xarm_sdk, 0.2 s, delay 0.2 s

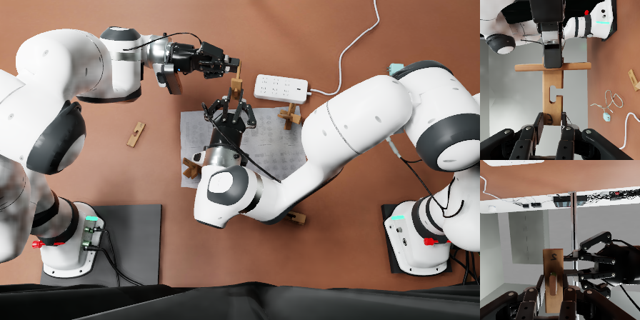R 295 27 311, 98 -18 -3, 18 98 1, 27. L 380 30 313, -16 -99 0, 1 0 -100, 27. Camera -165 29 1102, 33 -1 -94, -1 -100 1
right.set_servo_cartesian([295.4, 27.4, 310.5, 157.0, 88.4, 146.5])
right.set_gripper_position(258)
left.set_servo_cartesian([379.6, 29.8, 313.3, -90.2, 0.8, 170.7])
left.set_gripper_position(259)

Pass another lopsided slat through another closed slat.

right.set_servo_cartesian([310.6, 23.6, 311.5, 146.8, 89.6, 136.3])
right.set_gripper_position(459)
left.set_servo_cartesian([375.2, 27.9, 312.6, -90.0, 0.4, 170.4])
left.set_gripper_position(0)
